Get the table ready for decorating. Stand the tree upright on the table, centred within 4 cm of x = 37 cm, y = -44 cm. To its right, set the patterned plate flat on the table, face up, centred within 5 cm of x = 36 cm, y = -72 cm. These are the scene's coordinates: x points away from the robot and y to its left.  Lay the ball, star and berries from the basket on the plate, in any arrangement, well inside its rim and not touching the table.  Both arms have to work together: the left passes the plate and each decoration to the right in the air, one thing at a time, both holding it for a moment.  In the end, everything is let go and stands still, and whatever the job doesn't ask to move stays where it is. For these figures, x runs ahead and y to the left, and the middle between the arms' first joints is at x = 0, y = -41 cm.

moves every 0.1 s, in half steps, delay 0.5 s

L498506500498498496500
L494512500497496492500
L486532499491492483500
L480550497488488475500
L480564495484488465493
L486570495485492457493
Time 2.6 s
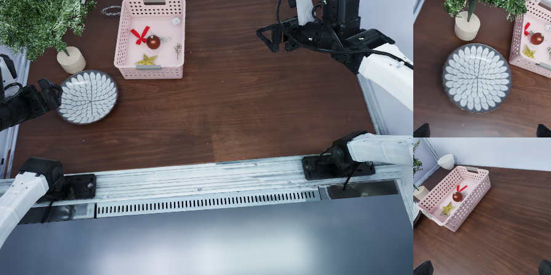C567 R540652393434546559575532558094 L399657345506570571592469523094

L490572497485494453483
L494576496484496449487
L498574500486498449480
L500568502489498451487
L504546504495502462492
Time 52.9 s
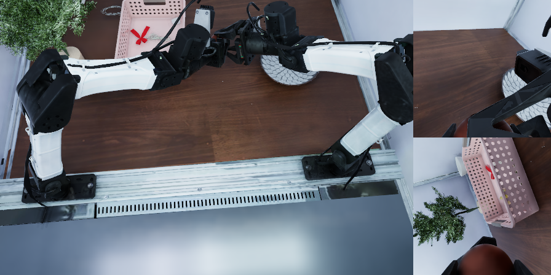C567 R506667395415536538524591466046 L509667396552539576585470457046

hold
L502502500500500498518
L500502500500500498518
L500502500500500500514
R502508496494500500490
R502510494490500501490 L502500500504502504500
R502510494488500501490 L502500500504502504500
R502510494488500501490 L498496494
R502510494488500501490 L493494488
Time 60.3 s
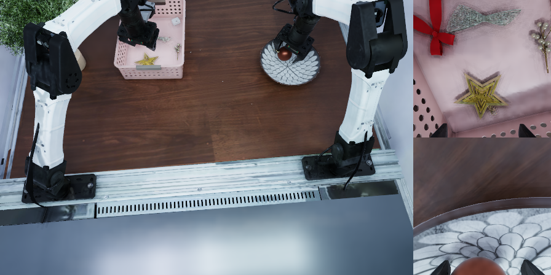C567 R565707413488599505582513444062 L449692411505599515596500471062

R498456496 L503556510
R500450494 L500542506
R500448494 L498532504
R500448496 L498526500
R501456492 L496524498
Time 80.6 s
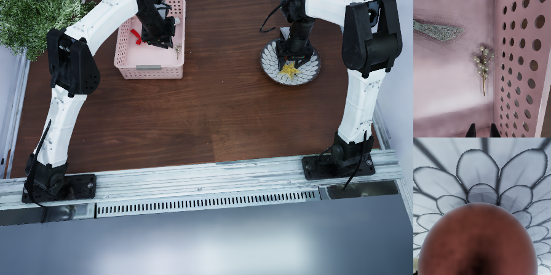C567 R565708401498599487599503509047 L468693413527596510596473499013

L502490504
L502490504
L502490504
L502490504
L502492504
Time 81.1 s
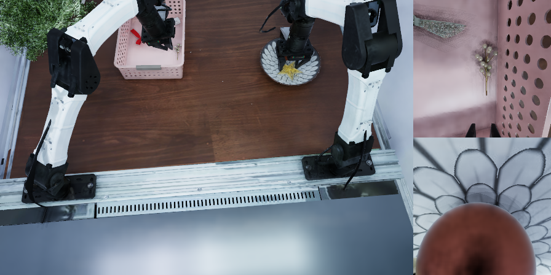C567 R566708401498599486600503509047 L468694412526596509596474499013

R498498502500500502514 L504496504
R498498502502498502510 L504498506
R498500502502498502508 L508510505
L512522503500502500500
L516538503
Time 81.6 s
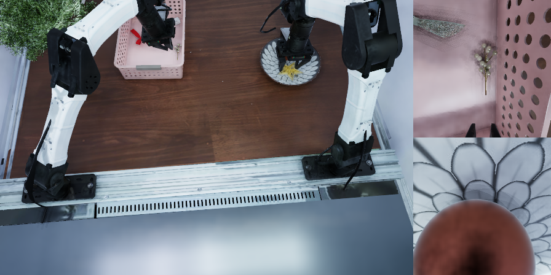C567 R566708401498599486600503509047 L468694412527596509596473499013

L520554503
L520570505
L518582505
R498492504 L516584505
R498484504 L512582505
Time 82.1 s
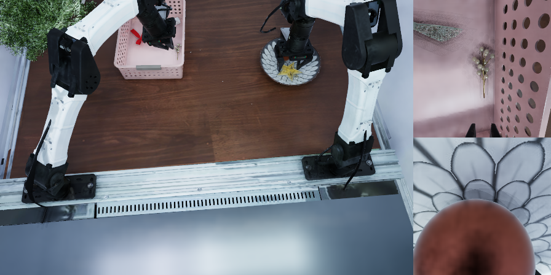C567 R566708401499599486600503509057 L469694413528596510596472498013

R500466504 L508572503
R500450506 L506560502
R500442506 L504552500
R500440506 L502548498
R502442502 L500546496
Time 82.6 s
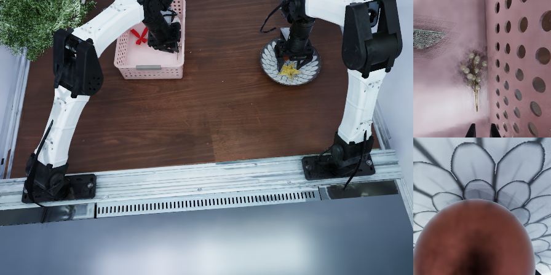C567 R566708401499599486600503509057 L473701414529595511596472497013

R504446500 L500546496494500504500
R502450500 L498546494494500504500
R504452498 L498544494494500504500
R504456498 L498544494494500504500
R504456500 L500536496494500504500
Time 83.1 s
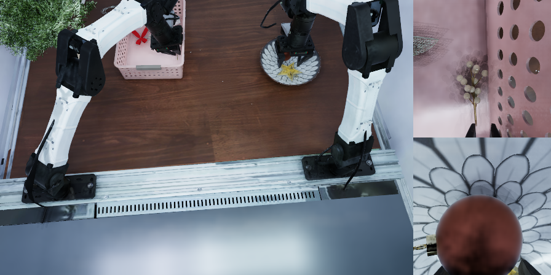C567 R565703402498599486600503509057 L474703415529595512596471497013

R502456502 L500524498
R502462502 L500510498
R502466502 L500506500
R502472500 L498506500
R502472502 L498506500
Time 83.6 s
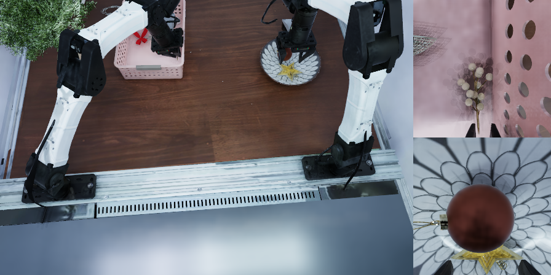C567 R566699402499599485600503509057 L474707414528595510596472497013

R502474502 L498506498
R502474504 L498506496
R502476502 L496506496
R502482502 L496506496
R502492500 L496506496
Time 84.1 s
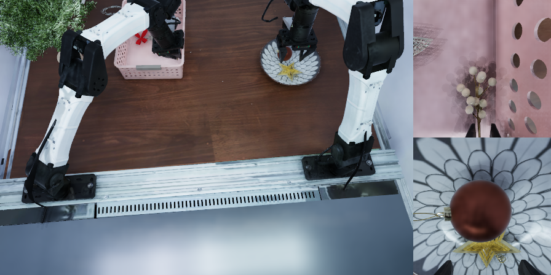C567 R566698402499599485600503509057 L474708414528595510596472497013

L498506496
R502506500 L498506496
R502506500 L498506496
R502506500 L498506496
R500506500 L498506496
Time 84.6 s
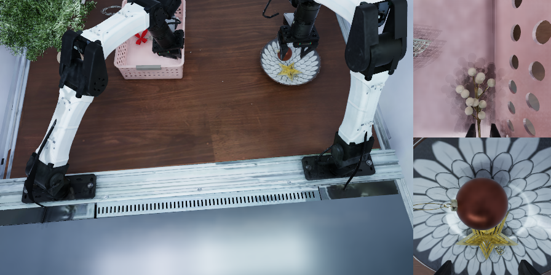C567 R565694402498599487599503510057 L474708414528595510596472497013

R500506500 L498504496
R500506500 L498504496
R500506500 L498504496
R500506500 L498504496
R500506500 L498504496
R500506500 L498504496498500500488
R500506500 L498504496498500500488
R500504500 L500502496500500500495
R500504500
R500504500
R500504500
R500504500 L496494498
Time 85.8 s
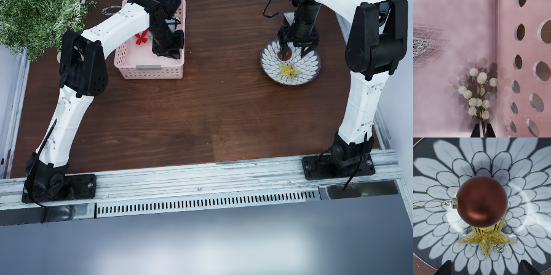C567 R566694402498599487599503510057 L474708414528596510596473497003

R500504500 L496488498
R500504500 L494466496
R500504500 L492444495
R500504498 L490424495
R500504498 L490406499
L497402510510500493499
L499410514512500493499
L499426514510500493499
L499436516512500493499
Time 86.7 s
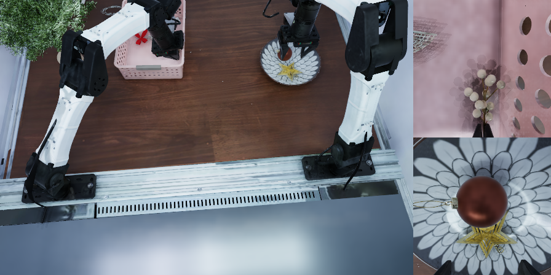C567 R566694402498599487599503510057 L472708412525597506597475499003

L501444518512500493499
L499450516512500493499
L501450518512500493499
L502448522513500491499
L503450520513500491499
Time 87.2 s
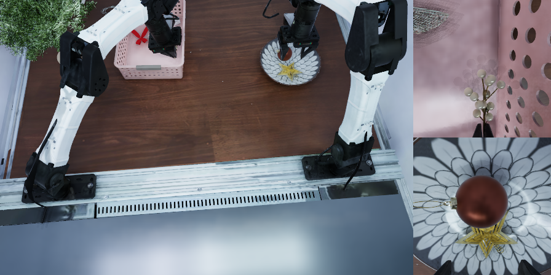C567 R566694402498599486599503510057 L472701411524597505597476499003

L501456518512500493499
L501458516512500493499
L503458516512500493499
L505462512510502493499
L507474508508502495499
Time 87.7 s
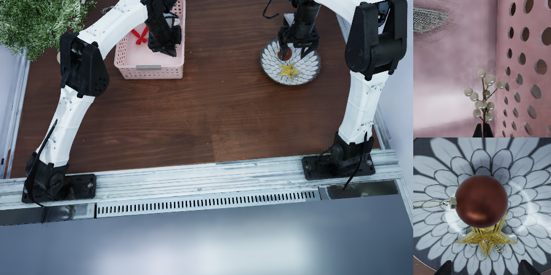C567 R566694402498599486599503510057 L472700411524597505597476499003

L506492504
L504506502
L502510500
L502510498
L502510498
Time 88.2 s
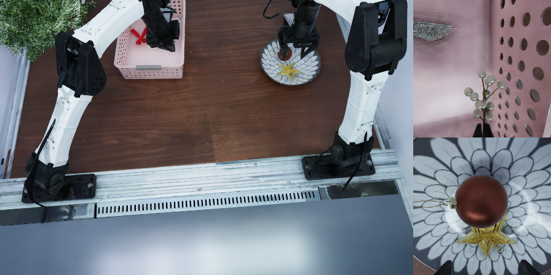C567 R566694402498599486599503510057 L471694413527596509596473498003

L502510498
L502510498
L502510498
L502510498
L502510498
L502506496500502498499
L502502494502504496499
R498496500500500502500 L499494486505508490499
R494492500502498506500 L497472480513512483499
R484484497509492515500 L501436480524518470499
R474476494514486525500 L505412490535522461499
R459464491523478537500 L510410495539524457499
R448444496531474546500 L512422493539526457499
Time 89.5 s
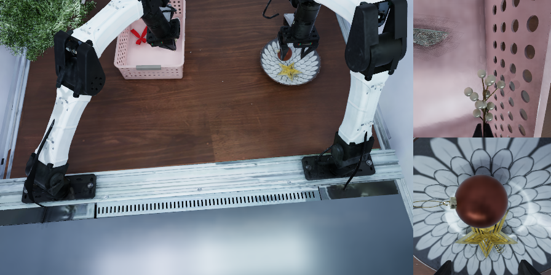C567 R566694402498599486599503510057 L471698412528596507596473497003

R438438498536472552500 L515436489537526457499
R432440501538470554500 L517442481535528459499
R430448501536470556500 L519440481535528459499
R428452499536468556500 L519432481537528457499
R428446501538468558495 L521430479537528457499
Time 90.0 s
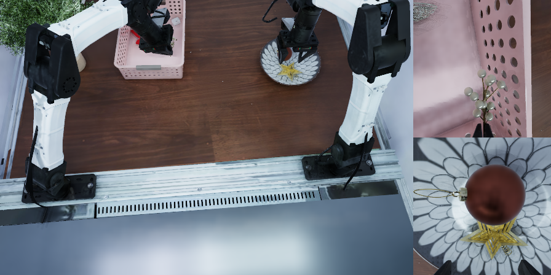C567 R563694398489599489598513516057 L470690405544589514589459482003

R426440503540468557495 L522432474537528457499
R426434503540468559495 L526434474535528457499
R426430505540468559500 L528436472535528457499
R428428503540468559495 L530438472535528457499
R430426501542468559500 L530438470535528457499
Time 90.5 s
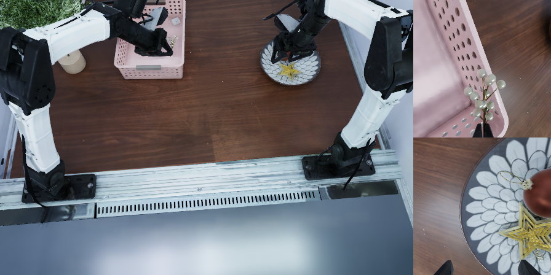C567 R554690395463593499588535533056 L471684399564575518575445463003

R432422499542466559495 L534438470537528455499
R434418499542466561500 L538438469537528455499
R434414499544466561500 L544442469537530455499
R436414496542466561500 L550442469537530457499
R437410494544466561500 L556446468535530457499
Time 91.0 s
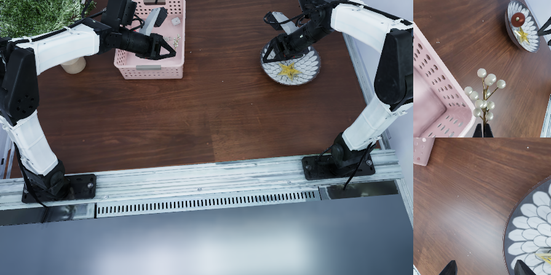C567 R544684392439579505570551550048 L475677393580557518556438444003

R437404494544466563500 L556456468533530458499
R439404490546466563500 L558470468529530458499
R439402486546464563500 L556486470527530460499
R439400484544464563500 L554494472525530462499
R437400480544462563500 L552490474527528462499
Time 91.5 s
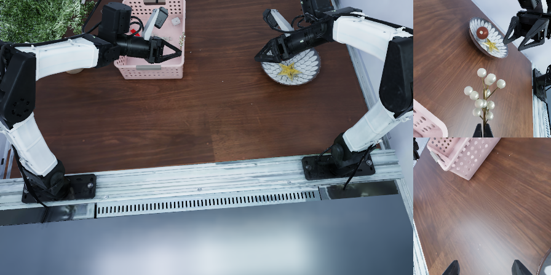C567 R535678391418557506546559567045 L481670390593534514533441426003

R436406478542464559500 L550484474527528462499
R440418478538466554500 L547478479528526464499
R453432481531470542500 L537468483524520468499
R461440483526476534500 L529468486522516472499
R467444482524480526500 L521472487516514477499
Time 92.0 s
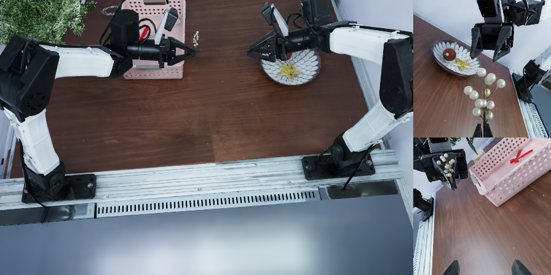C567 R527669390405530502518554582045 L492668386599512501507450414003

R469454480519484521500 L519482487513512481499
R471464480517486517500 L517492487509510485499
R477470484513488515500 L515496489505508490499
R477476486511490511500 L515496491505506490499
R477480486509492509500 L514498493503506492499
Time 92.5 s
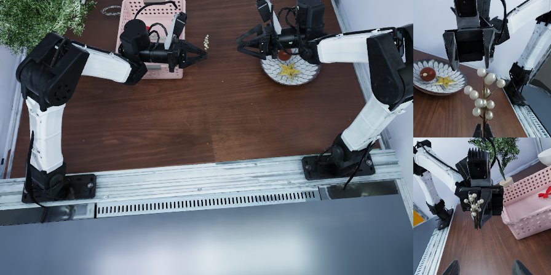C567 R519662390401508493498545590045 L499666384599495489488462408003

R479480483509492507500 L512500493501504492499
R483482487508494505500 L510504495
R489484491508496503500 L508506495
R492484495508496503500 L506506498
R492484495508496503500 L504506498
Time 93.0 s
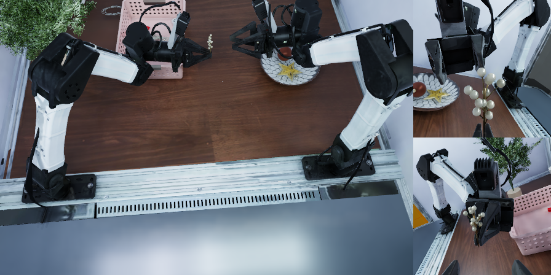C567 R515660388401503489491541591045 L502664382598489483480469407003

R492484495506496504500 L504508500
R492484495506498504500 L504510500
R494484498506498504500 L504510500
R498486500506500504500 L504506500
R500488502
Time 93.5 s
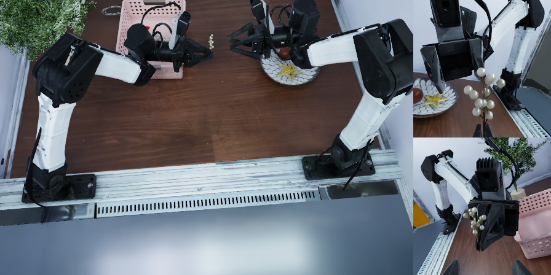C567 R514660387401502488490540591045 L502664382597487481478470407003

R500490502 L500498504
R500492502 L500498504
R500494502 L500498504
R500496502 L500498504
hold
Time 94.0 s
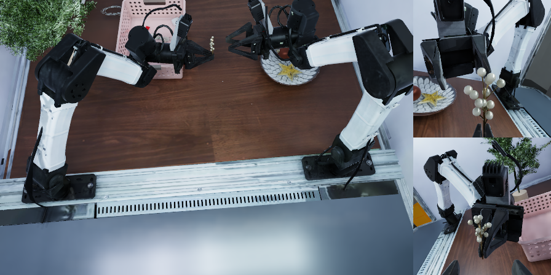C567 R513659386401501486488538592045 L503665381597487481477469408003

hold
hold
hold
hold
R498498498
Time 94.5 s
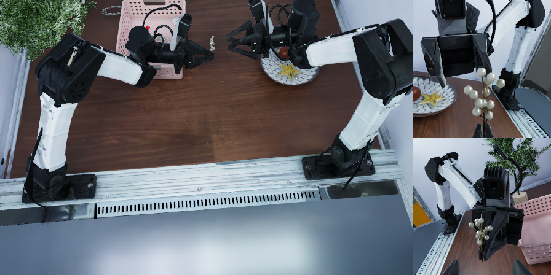C567 R513658387401501487488537592045 L503665381597487481478469408003

R494498498
R482500495
R471500492502500500500
R461500493
R460504497
R466506502
R470514506
R474518508496504496500
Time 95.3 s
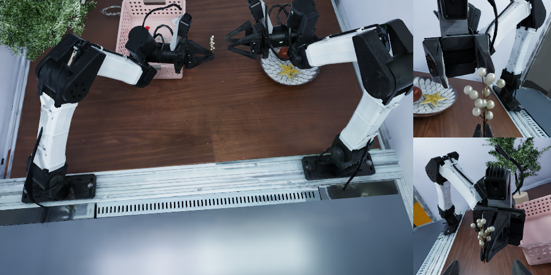C567 R511657386401501485487536592045 L503665381597487482478468408003

R476522508496504496500
R476520508496504496500
R482520507496504496500
R482520507496504496500
R482520507496504496500
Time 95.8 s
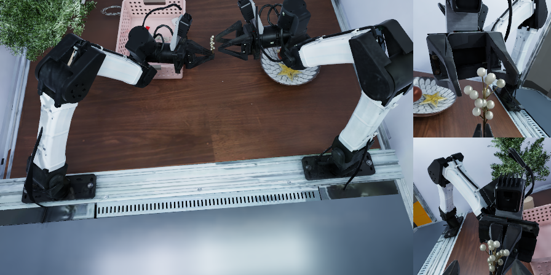C567 R505655384401500484485534593045 L503665381597487482478468408003

R484520507496504496500
R488522507496502496500
R495522508496502496500
R497520508496504496500
R497520508496504496500
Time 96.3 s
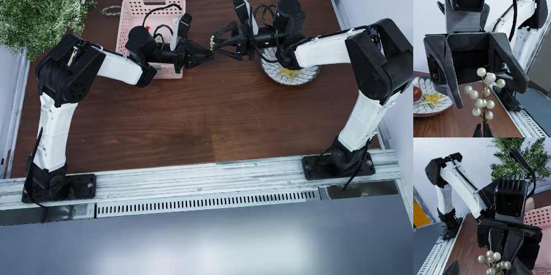C567 R502655383401500485486534593045 L503665381597487482478468408003

R497518508496502496500
R496518506
R498514504
R498508502
hold
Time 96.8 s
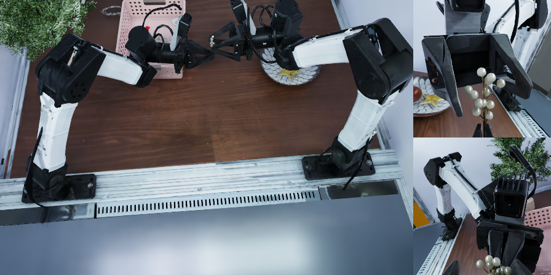C567 R501656384401500485486534593045 L503665381597487482478468408003

hold
hold
R500500500500500500463
R500500500500500500463
R500500500500500500477
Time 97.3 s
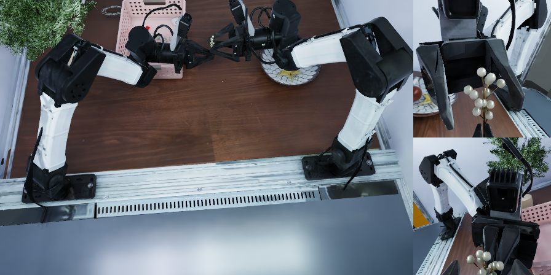C567 R501658384401501486487536592045 L503665381597487482478468408003

R500500500500500500486
R500500500500500500486
R500500500500500500486
hold
hold
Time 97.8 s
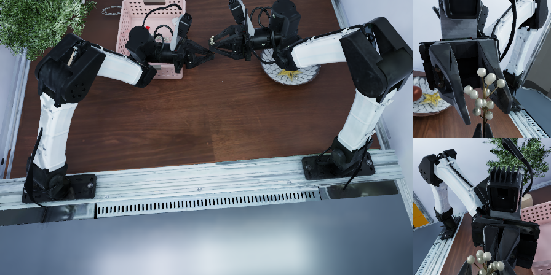C567 R501658384401501486487536592024 L503665382597487482479468408003

hold
hold
L500500500502500500523
L500500500502500500523
L500500500502500500519
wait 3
L492500501
L486502501
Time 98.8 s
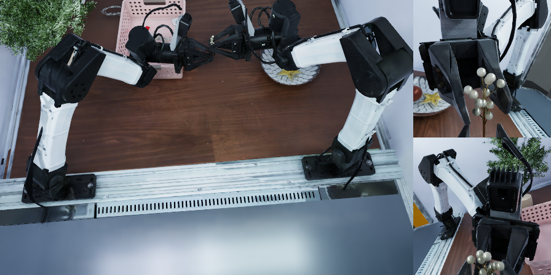C567 R501658384401501486487536592024 L503665382597487482479468408024

L466504504
L447506510
R506502500500504498490 L425508511498492502500
R510504501498506494490 L414502510500488502500
R526510506493512484490 L414496498500478504500
R541512507490520477490 L419486493504470504500
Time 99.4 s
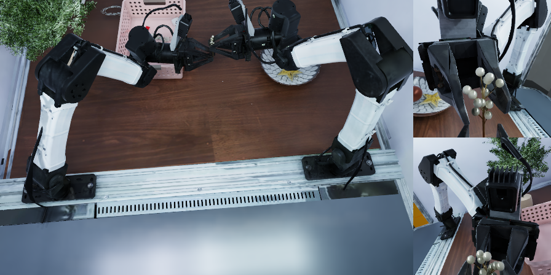C567 R501658384401501486487536592024 L503665381597487482478469408024

R561514510488528469490 L425486487504460506500
R573522513485532463490 L429492495503452508500
R579544515481536457490 L430504499501446512500
R579564513475536454490 L428514503499444514500
R579572511473536452490 L426520505497442514500
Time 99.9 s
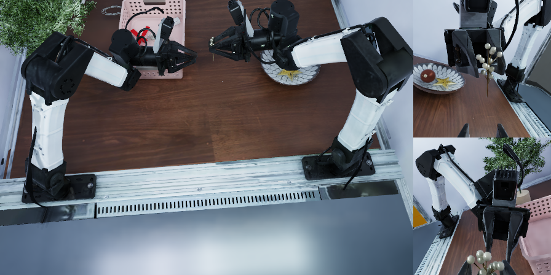C567 R501660385401506489492540591024 L488669382599491491488464408024

R581568509473536452490 L424522505495442514500
R581560510475538452490 L422526505495440514512
R581550512477538453490 L422526505495440514512
R579538515481536453490 L420526505495440516520
R581532518483536455490 L420528505495442516513
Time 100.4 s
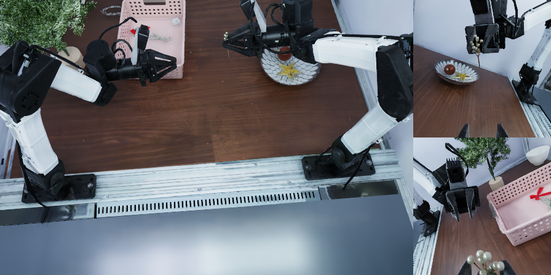C567 R513662389404527508520545587024 L475667377599498517515465408024

R581530516483536455490 L418530506493442517521
R583532514481536455490 L420536503493442517513
R585530514481538455490 L420542503491442517521
R585528516481538457490 L420544503491444517513
R587528516481540457490 L418544506491444517521
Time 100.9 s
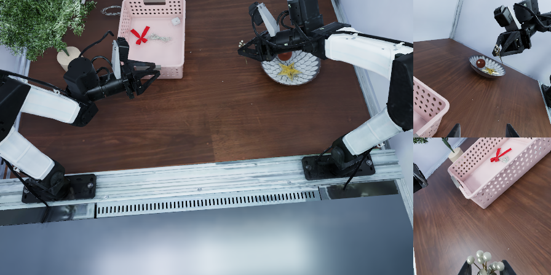C567 R525672392419555521551546573024 L461670374588506547546465418047

R587530516479540455490 L414544508491442517513
R587534516477542455490 L414544510491442517518
R587538516475542456490 L412546510491442517510
R591538514475544456490 L413548512489442517507
R593534512475544456490 L411550512491442517500
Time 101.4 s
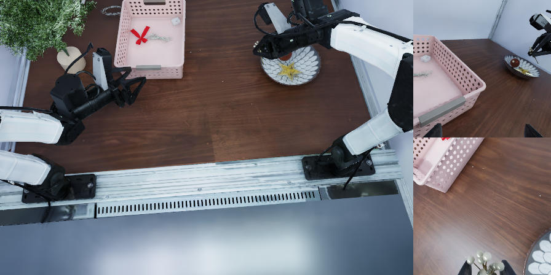C567 R538677395442576529575535557024 L448674373569514571571469437077

R593530512477544455490 L411548514491440515500
R593528510477544455490 L411548514491440515500
R593528510477544455490 L413548518491440513500
R593530508477546453490 L413548518491440513500
R593530506479546453490 L413548522493440513500
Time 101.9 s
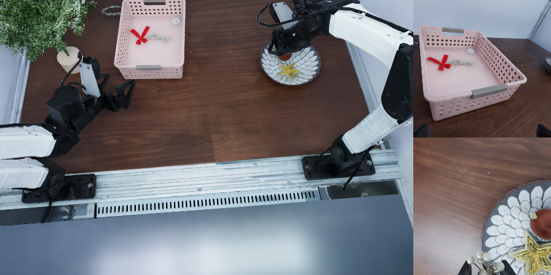C567 R551682399470591529591518536024 L435680374542523588590475463094

R592532504479546453490 L417536524499442510500
R590536500479544453490 L422526531505442508500
R586540500479544453490 L424512537508440505500
R576546497481540457490 L427502547512438505500
R566546492485534463490 L431500545514440503500
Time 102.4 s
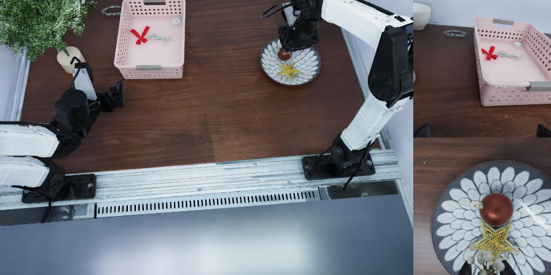C567 R564687404501598521599496515024 L421689376510532594599486494094

R551532488490526473490 L444498534514452501500
R543526487495520482490 L448502526512458501500
R536522492497514488490 L453500521510462501500
R532524492499512490490 L458502525510464501500
R529530490497510490490 L461504521508468501500
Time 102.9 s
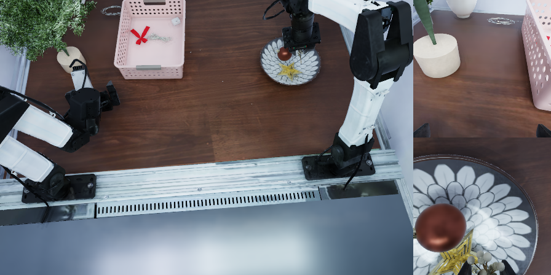C567 R574696406527596507596473497024 L410698381479536591597497524094

R527530486497510490490 L469506512506474502500
R525528486495508492490 L470506508506476502500
R525528488497508492490 L472508508504478502500
R525528488498508494490 L473512510504478502500
R525530486498508494490 L470514508502476502500
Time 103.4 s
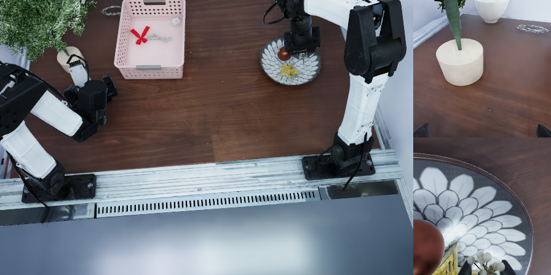C567 R577700406532595505594468492024 L404699386462533586591500540094

R525526486496508494490 L474512504502480502500
R523522486496506494490 L476508502502482502500
R521520487496506494490 L478510500500484502500
R521518487496506494490 L480510499500486502500
R521516485496506494490 L482510499500488502500
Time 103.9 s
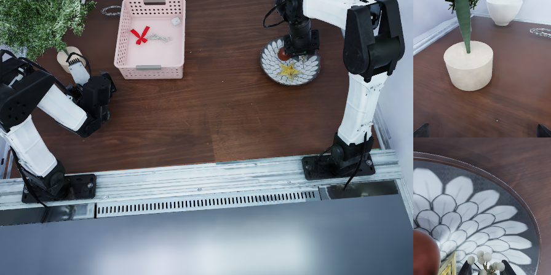C567 R578703406533594504594468491024 L402700388455531583588501548094

R521516485496506494490 L482510497500488502500
R521514485495506492490 L482510495500490502500
R521514483495506492490 L484508497500490502500
R519512485496506494490 L486508497500492502500
R513508491498504496490 L492502499502494500500
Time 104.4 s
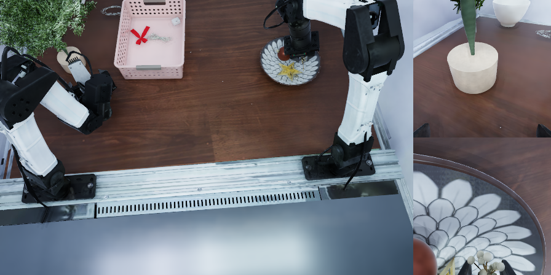C567 R578704407533594505594468491024 L401700389452531582586500551094

R508502497
hold
hold
hold
hold
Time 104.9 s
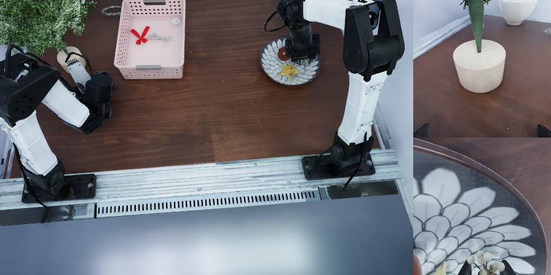C567 R581706405535594502593465490024 L399702389448531580584502554094

R498500500500500500514 L498500506502500500500
R498500500500500500513 L497500510504498502500
R500500500500500500512 L488502525506496504500
L483502537511494507500
L473500552515490509500
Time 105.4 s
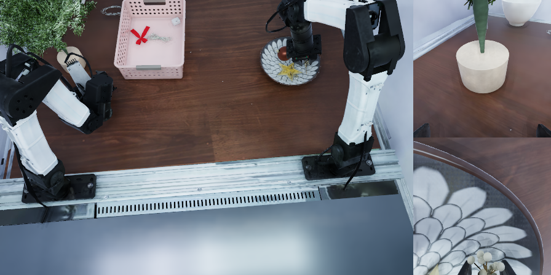C567 R581706405536593502593465489024 L398702388447531579584501555094

L470498558517490511500
L468492560517492511500
L468488558517496509500
R498492500 L468490554511500507500
R496484500 L471494550506504506500
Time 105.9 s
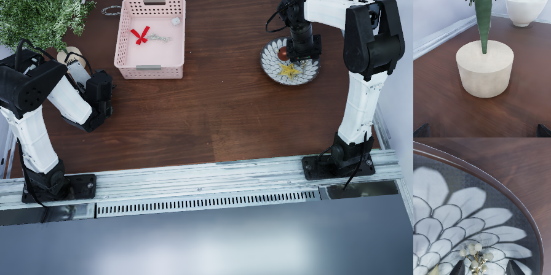C567 R581706405536593502593465489036 L395705393443528577581502559094

R492464499 L479498546500508504500
R490442501 L487500541498510502500
R492416499 L500502530498512502500
R494400496 L505504522498512502500
R495414492 L511506513496512502500
